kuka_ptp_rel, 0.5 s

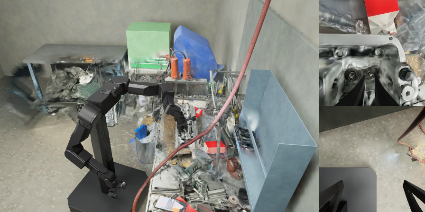R joints 25 8 -3 -87 -8 4 36, 314 -269 -327, 44 0 -90, 0 -100 0, 99. L joints 87 -12 -81 79 112 81 -40, 696 40 135, 44 -6 -90, 27 -94 19, 14. Torso joints 28. Base. Camera 981 -1189 1214, -30 77 -56, 93 36 0

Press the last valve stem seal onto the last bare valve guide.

L: PTP_REL {A1 0.65, A2 -0.20, A3 -0.10, A4 0.31, A5 0.32, A6 0.30, A7 -0.45}
L: GRIP(13.8)
